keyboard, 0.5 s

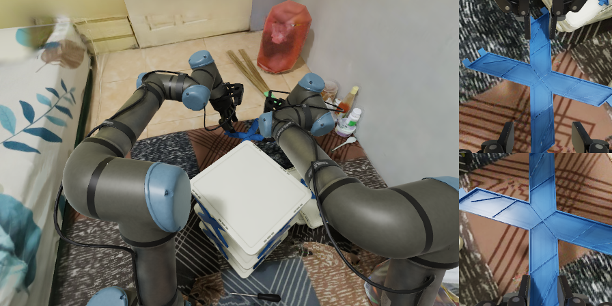R 152 771 635, -37 93 7, 17 0 98, 29. L 18 727 658, 37 93 -7, -17 -1 -99, 59. Camera 943, 0 81 58, 100 0 0

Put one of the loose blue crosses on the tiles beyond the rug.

R> x29 L> a1 f40 q1
